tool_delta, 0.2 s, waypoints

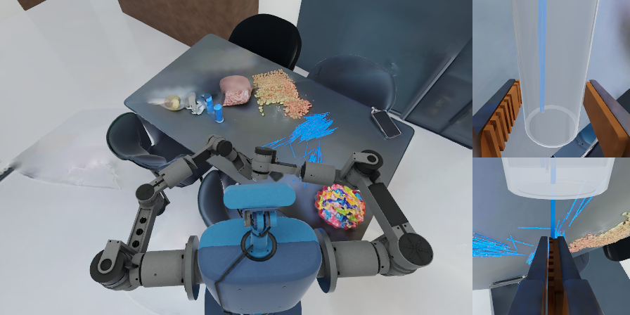R 149 1003 583, 30 72 62, -65 -32 69, 0. L 64 1056 539, 59 80 -6, 35 -33 -88, 38. Camera 1114, -2 86 51, 100 2 0

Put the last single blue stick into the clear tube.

R508501506499501500500 L503504500500500502487
